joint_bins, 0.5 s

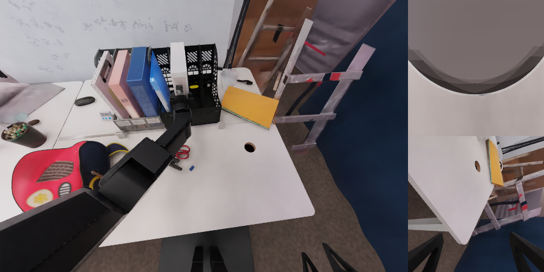R joints 46 53 58 -91 57 -70 41, 122 -308 154, 91 3 -42, 40 -33 85, 79. L joints 28 -3 -37 55 27 35 14, 732 129 210, 99 13 -2, 13 -99 -1, 52. Torso joints 0. Base. Camera 218 25 673, 50 -1 -87, 0 -100 1

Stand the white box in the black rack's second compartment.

128 128 128 128 128 128 128 205 127 129 129 124 129 127 130 30 128 128 128 128
